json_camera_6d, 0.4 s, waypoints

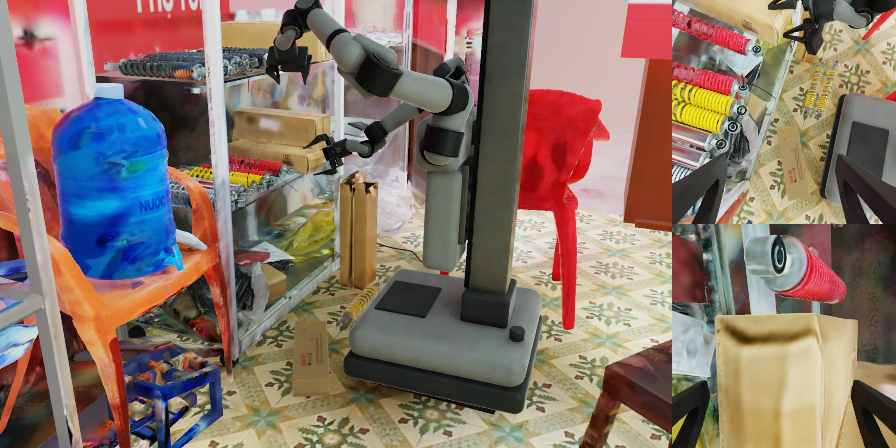R -81 -210 2150, -91 32 27, -35 -93 -8, 90. L -118 -385 1740, 8 54 84, 99 4 -12, 68. Camera 1071, 0 -94 -34
{"right": {"position": [-0.081, -0.210, 2.150], "rotation": [-0.222, 0.167, -0.961, -0.352, -0.933, -0.081], "gripper": 0.090}, "left": {"position": [-0.118, -0.385, 1.740], "rotation": [0.103, -0.841, 0.531, 0.991, 0.043, -0.125], "gripper": 0.068}}

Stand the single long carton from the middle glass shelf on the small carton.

{"right": {"position": [-0.087, -0.205, 2.158], "rotation": [-0.227, 0.171, -0.959, -0.357, -0.931, -0.082], "gripper": 0.090}, "left": {"position": [-0.118, -0.385, 1.740], "rotation": [0.103, -0.841, 0.531, 0.991, 0.042, -0.125], "gripper": 0.070}}
